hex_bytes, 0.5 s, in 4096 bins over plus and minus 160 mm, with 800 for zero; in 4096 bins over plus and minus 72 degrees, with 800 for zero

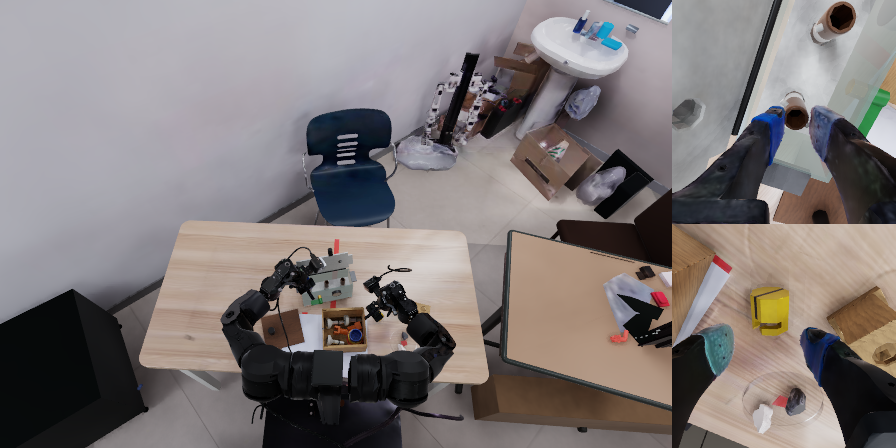R 162 1264 450, -9 99 5, 81 5 59, 43. L -87 1209 530, 29 94 19, 53 1 -84, 16. Camera 1321, 0 84 54, 100 -1 0

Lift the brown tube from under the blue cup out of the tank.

7B98199AC8017FD80288186A7EE6C57FB7FC7FEFFF
